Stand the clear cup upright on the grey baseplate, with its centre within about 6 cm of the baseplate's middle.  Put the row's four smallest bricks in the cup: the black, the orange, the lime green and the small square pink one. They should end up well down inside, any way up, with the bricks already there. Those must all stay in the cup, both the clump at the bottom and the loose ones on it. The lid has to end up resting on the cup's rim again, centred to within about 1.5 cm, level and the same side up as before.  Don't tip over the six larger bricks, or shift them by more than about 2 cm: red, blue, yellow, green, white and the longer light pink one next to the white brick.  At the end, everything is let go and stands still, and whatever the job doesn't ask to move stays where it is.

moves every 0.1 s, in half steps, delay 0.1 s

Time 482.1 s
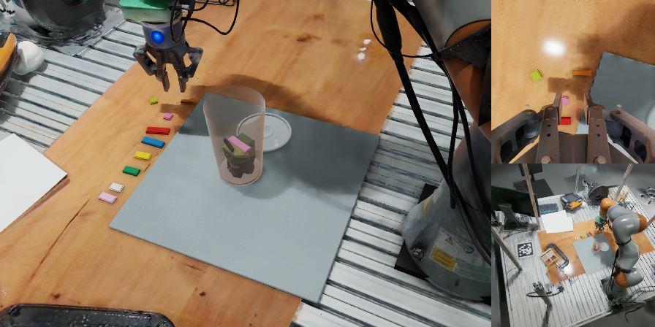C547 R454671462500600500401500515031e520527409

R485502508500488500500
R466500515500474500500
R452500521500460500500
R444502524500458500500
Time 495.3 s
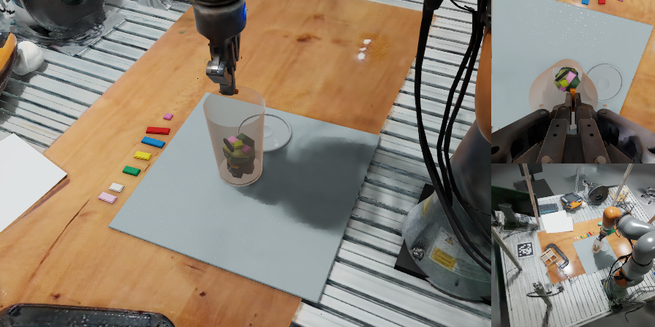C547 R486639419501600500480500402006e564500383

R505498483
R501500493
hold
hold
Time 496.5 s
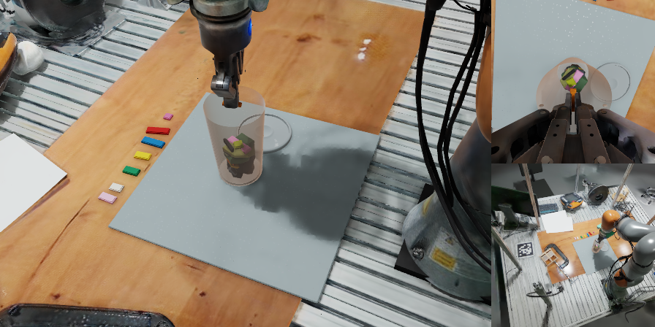C547 R486644416499600500481500402006e564499383

R507568498
R507550498
R507534498
R503516500500500500514
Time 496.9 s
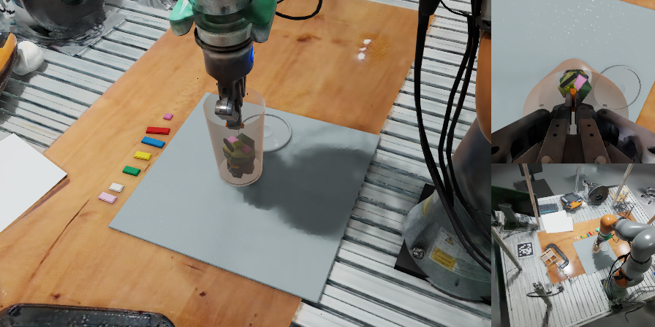C547 R487655416500600500481500402006e559501386

R504508501500500500510
R503502503500500500510
hold
hold
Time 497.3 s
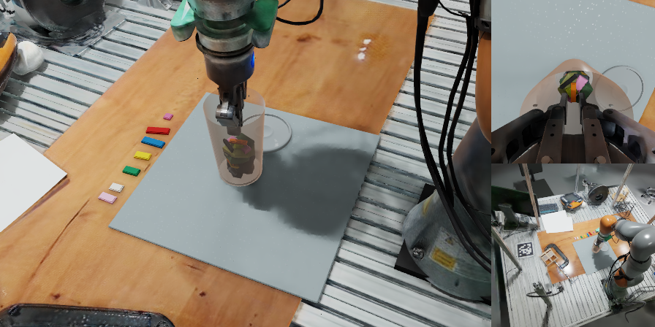C547 R487656416500600500481500402017e558501387

hold
hold
hold
hold
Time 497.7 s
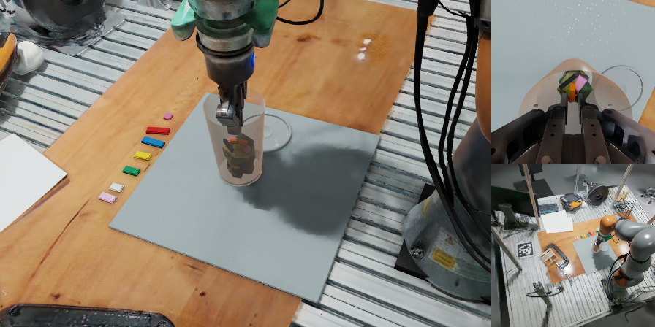C547 R487656416500600500481500402016e558501387

hold
R500490500
R500478500
R496450502500504500500
R496426502501506501500
R486420509502506504500
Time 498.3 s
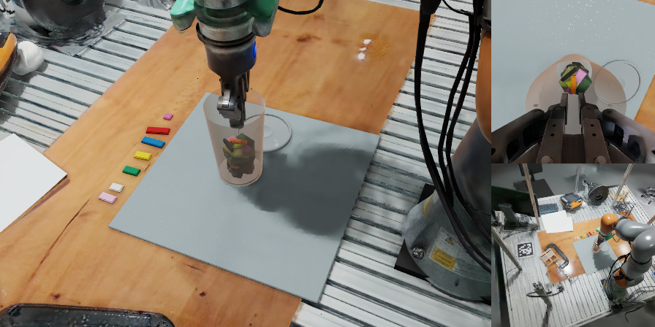C547 R488650415501600499480500402016e561500385

R483424512500506503500
R467450532501506501500
R450472549503506503500
R435498568500508500500
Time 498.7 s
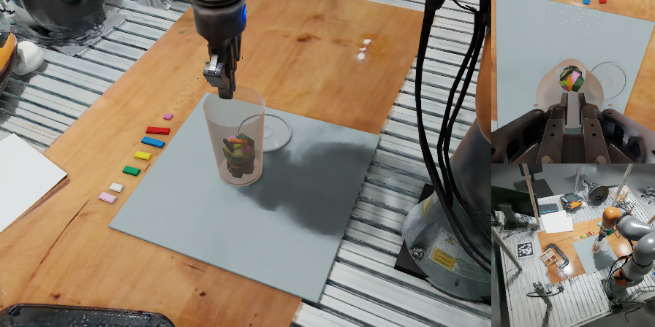C547 R484637419500600500476500403016e563500384

R425510583500508500500
R420538587500510500513
R424560580499510499513
R430580574500508497513
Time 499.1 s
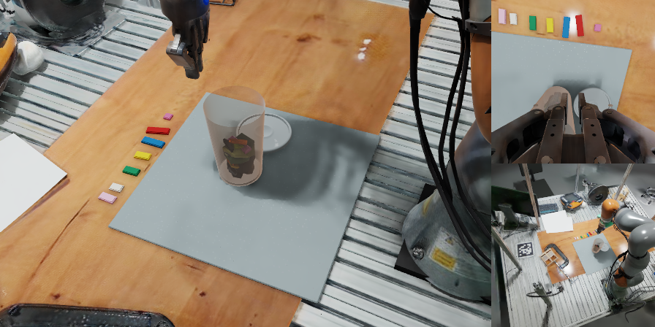C547 R470639433499600501471500404016e551504392

R436590571500508497500
R438592565499510499500
R438592565499510499500
R455586551499506499500
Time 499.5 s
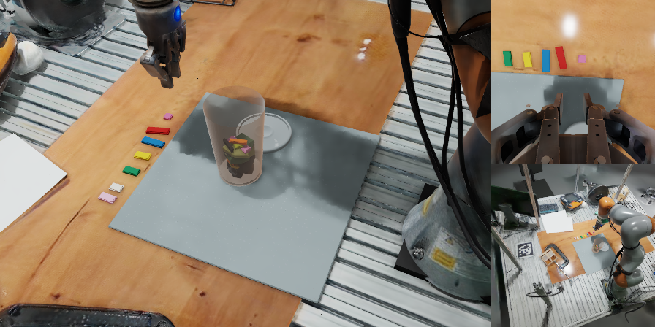C547 R455656449499600500464500407029e532517406

R467580535499504499500
R485558519
R495540509
R499518501
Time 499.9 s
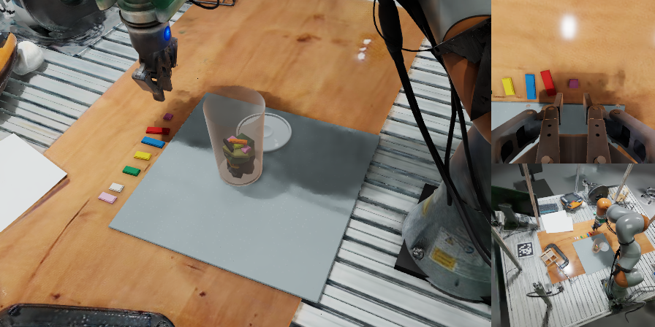C547 R449669456500600500462500407029e523526413

R499506501
hold
hold
R499510501
R499520501
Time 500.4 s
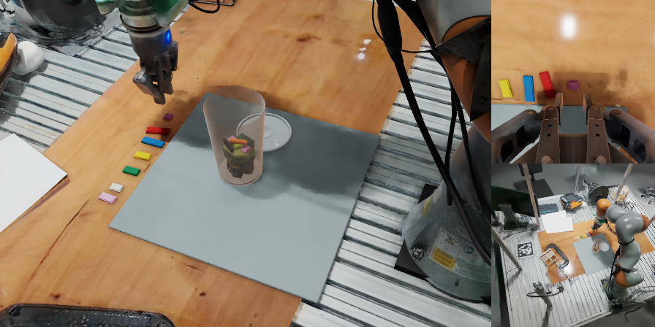C547 R449671456500600500462500408029e522528414

R500540500
R501556499
R506556497
R504546496
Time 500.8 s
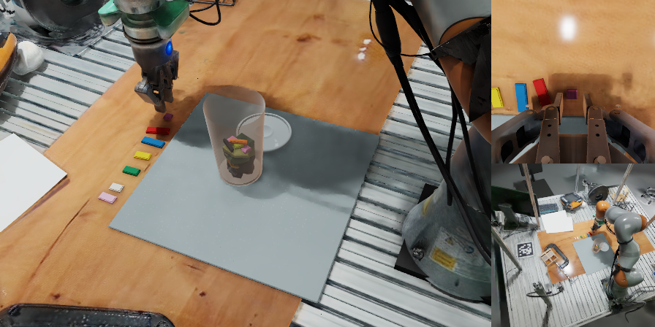C547 R448678457499600500462500408029e520531415

R503530497
R501520496
R501510496
R500504497
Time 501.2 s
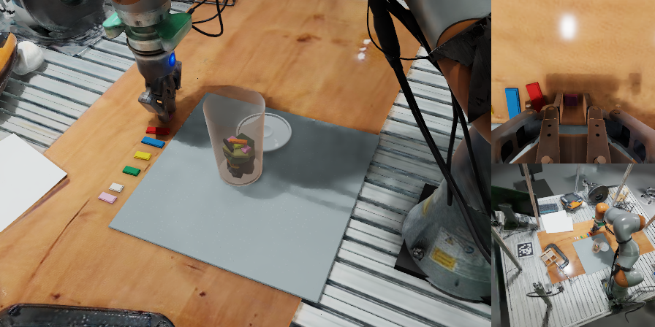C547 R449683456500600500462500408029e518533417

hold
hold
R500502497501502499485
R500502497501502499485
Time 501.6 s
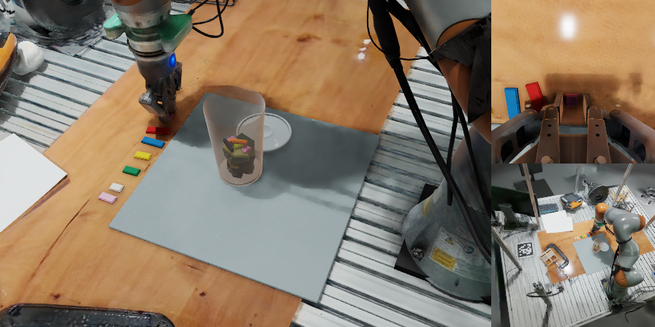C547 R449684456500600500461500408029e518533417

R498500496500500500485
hold
R500490500500498500485
R500478500500498500485
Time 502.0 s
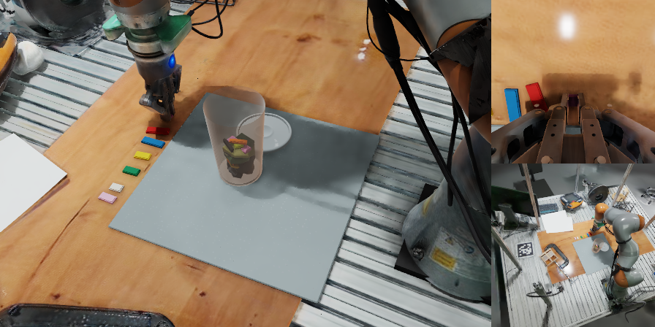C547 R449684456500600500461500408015e517533416

R499450499500500500485
R499428499
R511412483
R527408465
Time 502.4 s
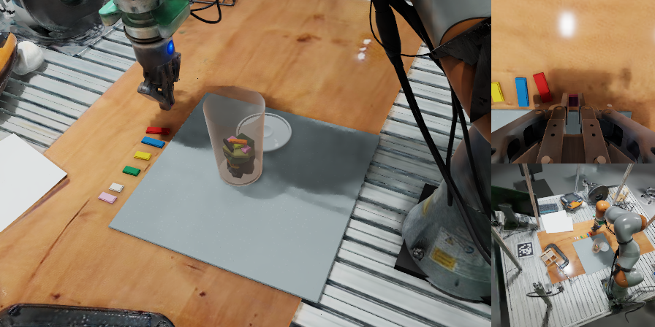C547 R451674455501600500461500408015e522528413

R542402449
R546398442
R548396438
R551398438
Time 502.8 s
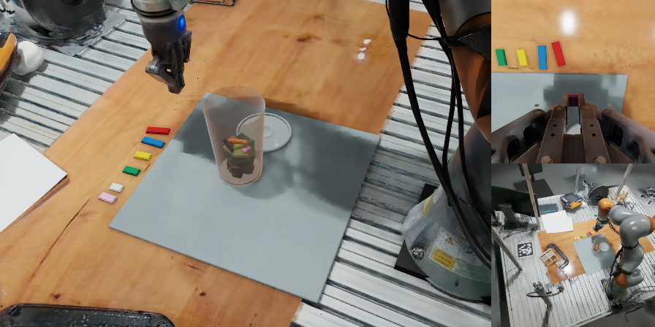C547 R460656446501600500461500408015e534515404

R556408432
R562418426
R571448419
R577474413
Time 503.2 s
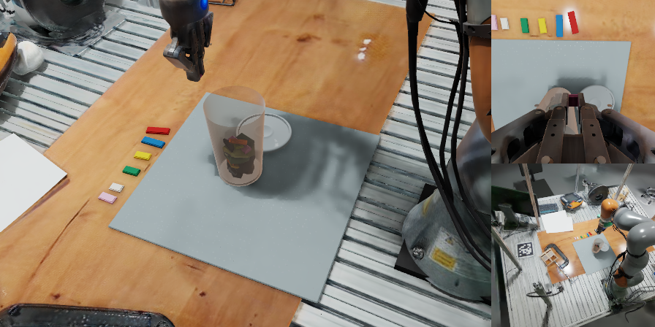C547 R472640432501600500461500408015e550504392

R571494422
R558500433
R540500455
R525498471
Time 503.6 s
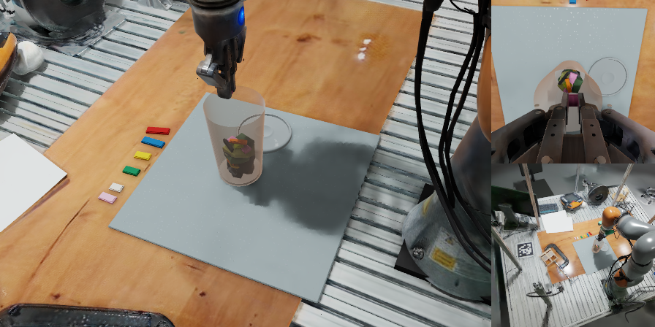C547 R486639418501600500461500408015e564500383

R508498486
R503500491
R498500496
R498500496
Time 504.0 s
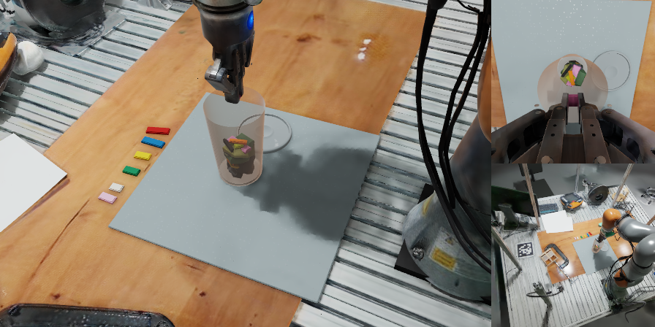C547 R488639416501600500461500408015e567499381

R498500496
R498500496
R498500496
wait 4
R500508500
R500518500
R503540500
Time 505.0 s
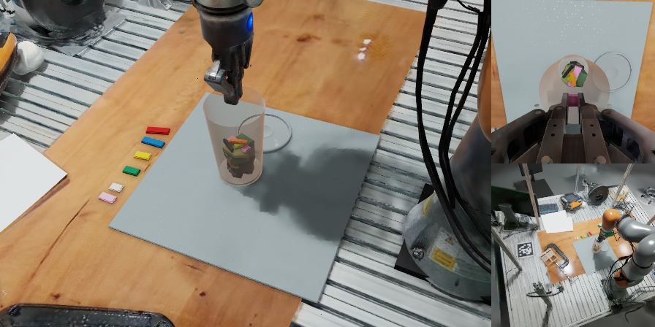C547 R487639416500600500461500408015e566499381

R503556500
R507564498
R507566498
R508550500
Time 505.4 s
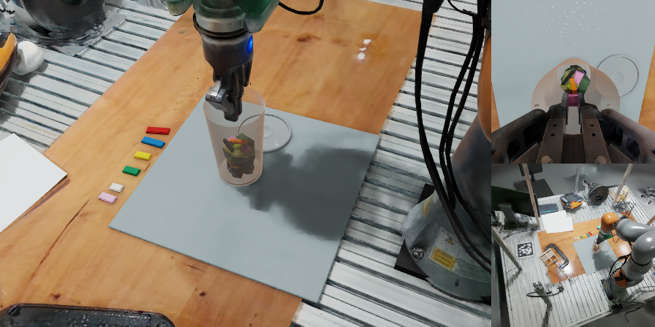C547 R487648416499600500461500408015e562500383

R508532500
R503514503500500500514
R504506501500500500510
R503502503500500500510
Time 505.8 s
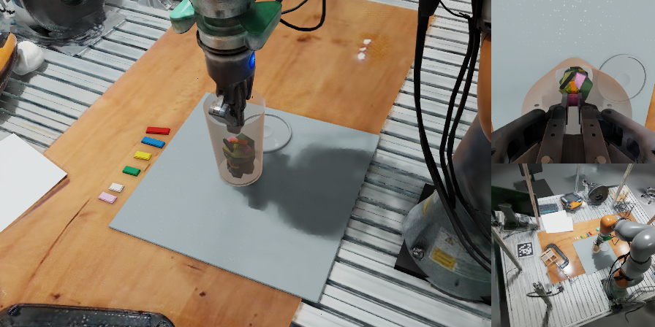C547 R487655415500600500461500408017e558501386

hold
hold
hold
hold
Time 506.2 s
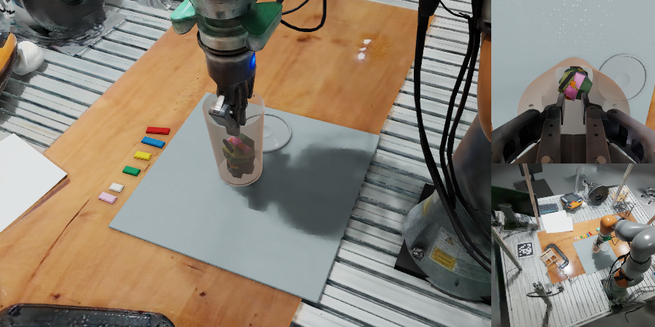C547 R488655415500600500461500408024e558501385

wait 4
R500488500
R500476500
R497444500497502503500
R497418500494502503500
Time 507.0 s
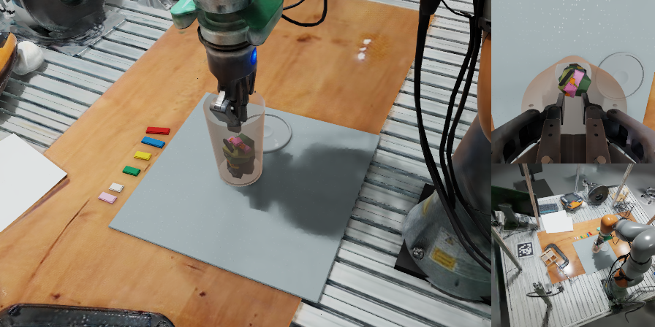C547 R488652415500600499461499408024e560500384

R499420518
R504434531499502504500
R523464560496504504500
R536486587496504504500
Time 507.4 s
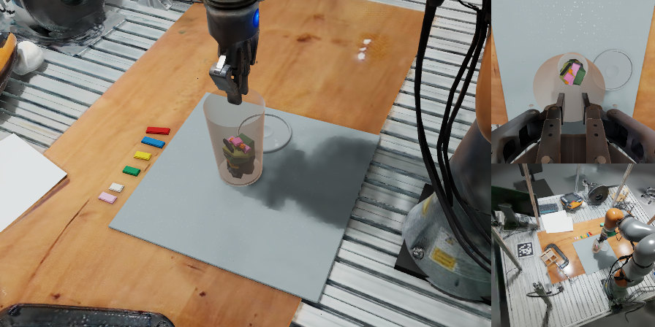C547 R490639419498600496461495408024e567499382

R554500609494508503500
R560504620492508503500
R555526610492508503505
R548550592493508502505
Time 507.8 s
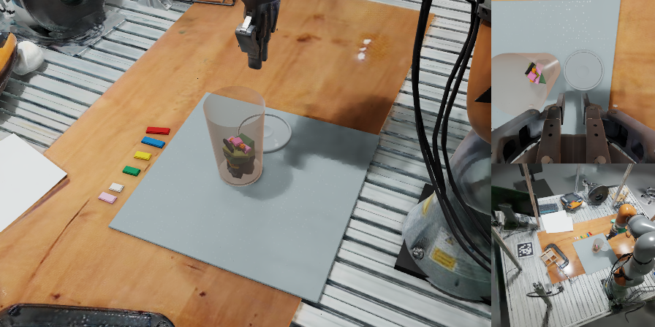C547 R498637437495600492461491408024e567499385

R533588553492508500505
R519616529490508502500
R513634501489504500500
R510636490490504499500
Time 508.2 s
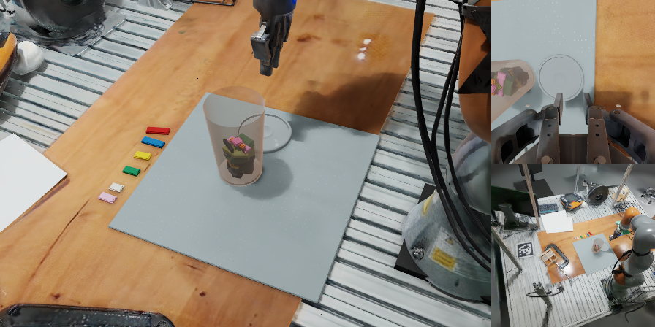C547 R503652451491599488457485411029e559503398

R508618483491502497500
R508600486494500497500
R504570490
R505548489
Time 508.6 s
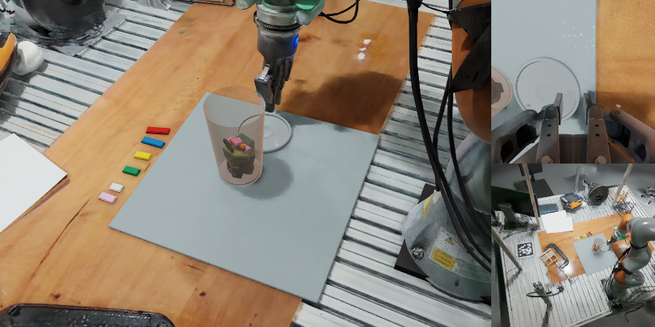C547 R504677450491598484456482412029e550511413

R501530493
R501522493
R501512496
R501504496
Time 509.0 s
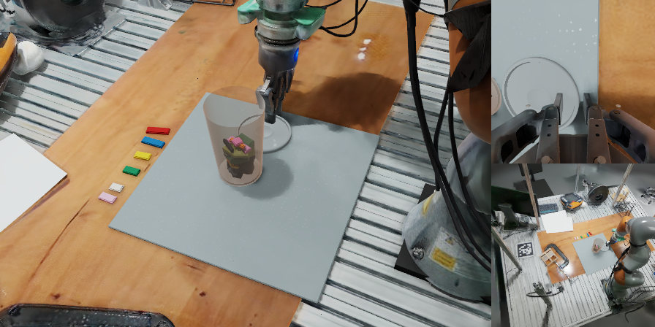C547 R504682450491598484456482412029e547514416

R501504496
R501504496
R501504496
R501504496
R501504496
R501504496
R501500496
R501494496
R498496490
R494498486
R490500479
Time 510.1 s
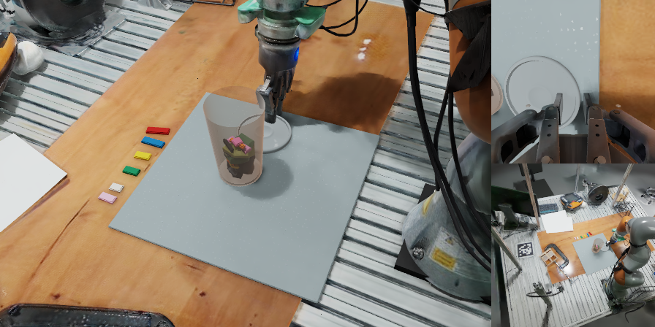C547 R504682449492598483455481412029e548514416

R487500476
R488500478
R490498482
R494498489
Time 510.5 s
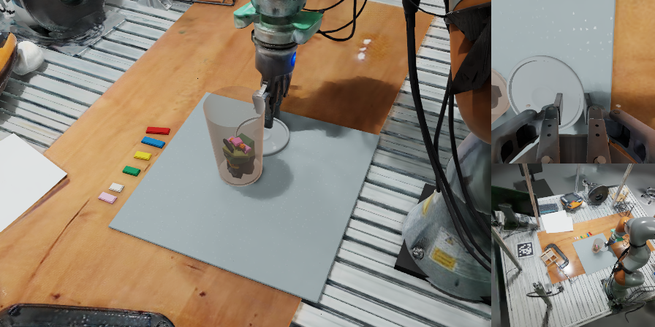C547 R502682446492598483456481412029e547513414

R496500493
R497492494
R496482493
R494472492
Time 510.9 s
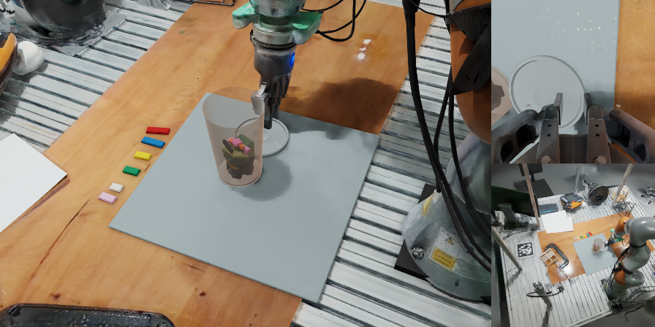C547 R502682445492598483456481412029e547513414

R494468492
R494466489
R492464485
R490462479
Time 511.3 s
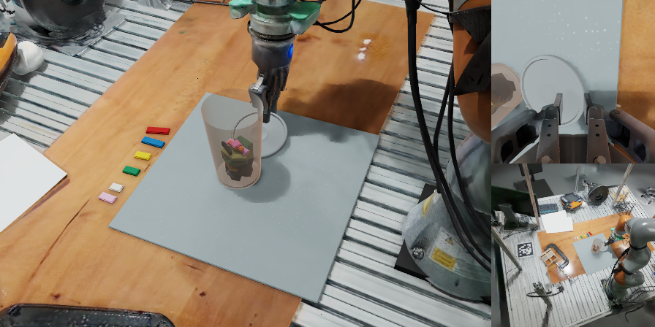C547 R501675443492598483455481413029e550510409

R487462476
R488470478
R488480478
R490488479487498507500
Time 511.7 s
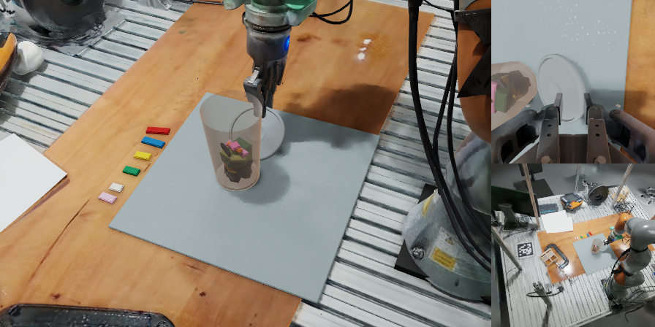C547 R499669439491598483455481413029e552507405

R491492480473498513500
R498500496469504515500
R499504499466504515500
R503506500466502515490
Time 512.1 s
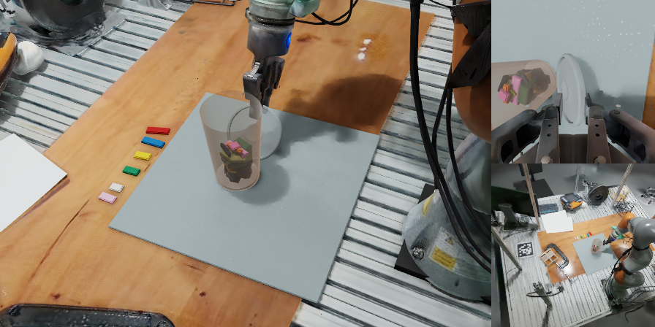C547 R497666435482592466460461417029e554510412

R504508507466502515490
R506508508469502512483
R505510510476502511492
R502510507485502508480
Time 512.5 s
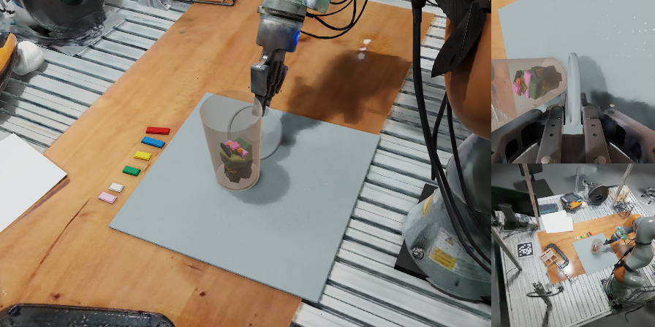C547 R497667436474581448464442427019e556518427

R503508506490502505487
R501504501496500502488
hold
hold
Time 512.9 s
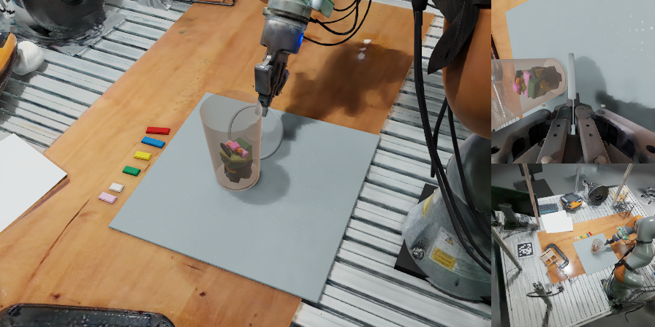C547 R498668437470576442466435432003e557522434

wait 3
R502490504496500502496
R503482508492500503496
R509460522487502507496
R514440529482502510496
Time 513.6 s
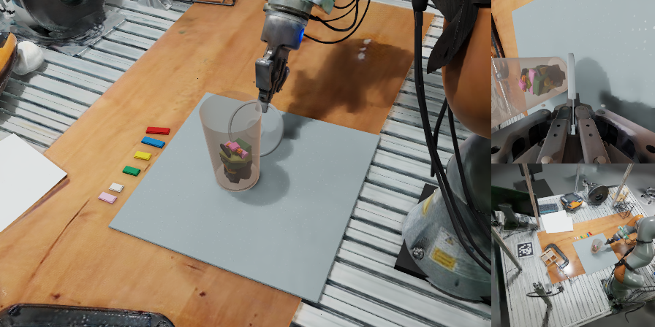C547 R498666437470574440467433434003e557523435

R514418538476502513496
R511404535471502516496
R509400531471502516496
R509400525471502516496
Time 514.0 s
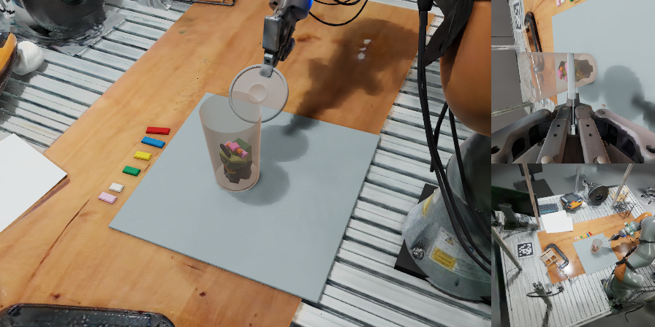C547 R501648441464559427474419448003e563527441

R496426502475502515496
R485454481478502512496
R470482441480500509496
R459504418485500508496
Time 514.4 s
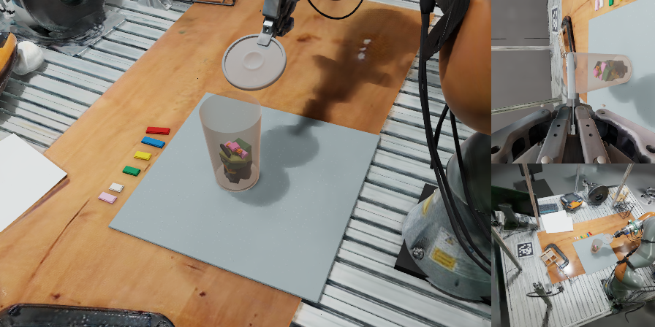C547 R499632440458538418483408466003e567531445

R459510409487500505496
R464512416490498505496
R476508441493498504496
R483504462494500503496
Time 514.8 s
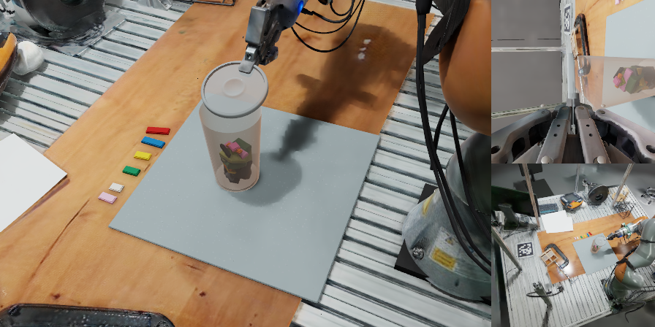C547 R492634425457530415486405473003e565531445

R491502483
R497500492
hold
hold
